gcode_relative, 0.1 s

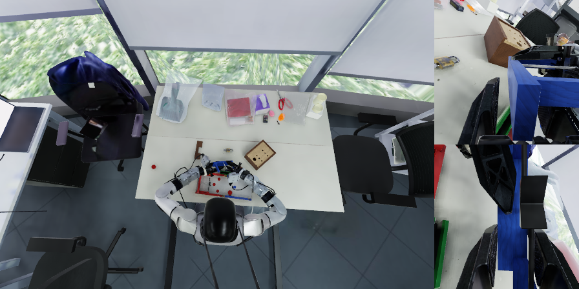R 304 -32 99, 55 78 -29, 62 -14 77, 29. L 299 -1 99, 37 -92 -12, -76 -38 53, 33. Camera 70 26 1122, 32 0 -95, 5 -100 1

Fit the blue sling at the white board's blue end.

T1 G91 G1 X0.0 Y0.0 Z0.0 A0.0 B0.0 C0.0 S0.0
T2 G91 G1 X0.3 Y-1.6 Z-0.3 A0.0 B0.0 C0.0 S32.2
